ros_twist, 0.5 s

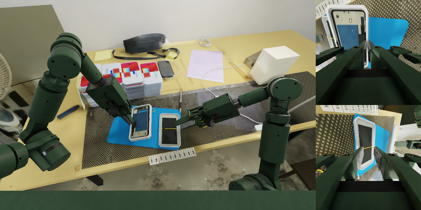R 450 -98 57, 3 76 -64, 3 64 76, 27. L 458 114 72, 0 -29 -96, -2 96 -29, 3. Base. Head 0 50. Camera 114 1 588, 64 0 -77, 0 -100 0

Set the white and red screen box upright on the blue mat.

right_twist: {linear: {x: -0.031, y: 0.047, z: 0.018}, angular: {x: 0.22, y: 0.00, z: 0.03}}
right_gripper: {position: 0.031}
left_twist: {linear: {x: 0.000, y: 0.000, z: 0.000}, angular: {x: 0.00, y: 0.00, z: 0.00}}
left_gripper: {position: 0.000}
cmd_vel: {linear: {x: 0.000, y: 0.000}, angular: {z: 0.000}}
head: {pan: 0.00, tilt: 0.00}
